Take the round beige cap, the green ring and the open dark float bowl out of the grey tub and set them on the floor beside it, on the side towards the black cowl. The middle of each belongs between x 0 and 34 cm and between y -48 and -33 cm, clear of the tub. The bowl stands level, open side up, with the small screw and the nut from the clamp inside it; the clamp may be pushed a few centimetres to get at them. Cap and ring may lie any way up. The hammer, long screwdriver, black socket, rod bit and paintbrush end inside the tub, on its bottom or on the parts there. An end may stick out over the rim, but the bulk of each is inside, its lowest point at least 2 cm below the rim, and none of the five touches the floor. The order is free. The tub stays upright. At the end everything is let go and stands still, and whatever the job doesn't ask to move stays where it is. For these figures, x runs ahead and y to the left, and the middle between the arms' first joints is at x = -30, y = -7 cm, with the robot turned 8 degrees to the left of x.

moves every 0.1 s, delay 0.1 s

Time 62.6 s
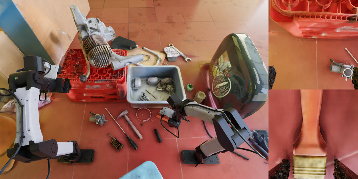C557 R558737334492600503547501588053 L406661355503588548600498497094

R498499500501500500460
R498499501500500500466
R499499501500501500467
R500499501500501499467
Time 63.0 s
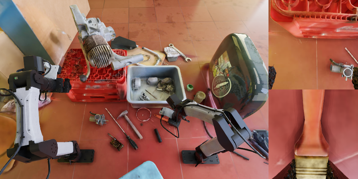C557 R557737334492600503546501589034 L406661355503588548600498497094

R499499501500500500467
hold
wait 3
R502491496499499498490
R505482491498499497490
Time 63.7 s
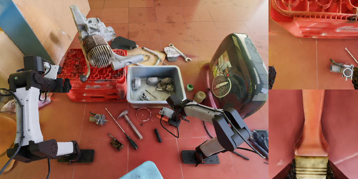C557 R557737334492600503547501588034 L406661355503588548600498497094

R504464482499495496490
R504448475501491496490
R499432482503489497490
R498426490504488497490
